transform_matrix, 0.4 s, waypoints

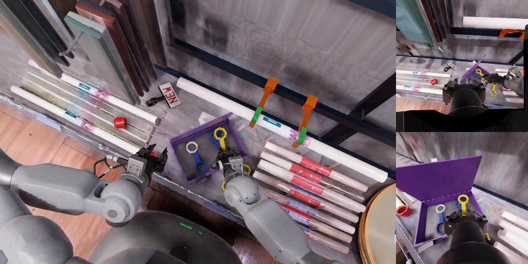R 507 38 61, 54 41 -74, 59 -81 -1, 16. L 362 204 275, 66 10 -74, 14 -99 0, 34. Camera 181 -19 1291, 26 13 -96, 45 -89 0
right matrix: 0.600 0.591 0.539 0.507 0.428 -0.807 0.408 0.038 0.675 -0.014 -0.737 0.061; gripper: 0.016
left matrix: 0.737 0.142 0.661 0.362 0.106 -0.990 0.096 0.204 0.668 -0.001 -0.744 0.275; gripper: 0.034

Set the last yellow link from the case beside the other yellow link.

right matrix: 0.687 0.116 0.717 0.449 0.024 -0.990 0.136 -0.020 0.726 -0.076 -0.684 0.104; gripper: 0.000
left matrix: 0.737 0.143 0.660 0.362 0.106 -0.990 0.097 0.204 0.667 -0.002 -0.745 0.275; gripper: 0.035
